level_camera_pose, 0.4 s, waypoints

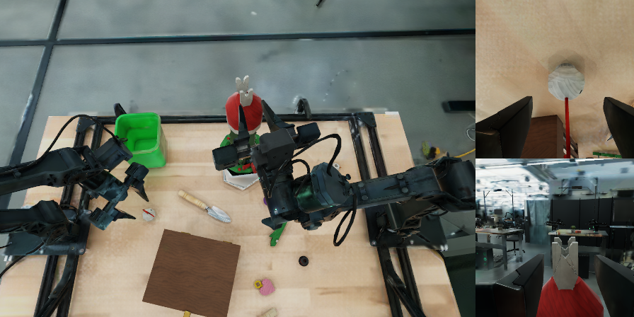R 33 435 290, -29 -16 94, 96 0 29, 38. L -265 784 195, 45 85 -26, 49 0 87, 52. Camera 843, 1 91 41, 100 -1 0
R508609323471484594596500529038 L434696299545585474549500587052

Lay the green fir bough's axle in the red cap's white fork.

R509604316466482593594497534039 L434696299545585474550500587053
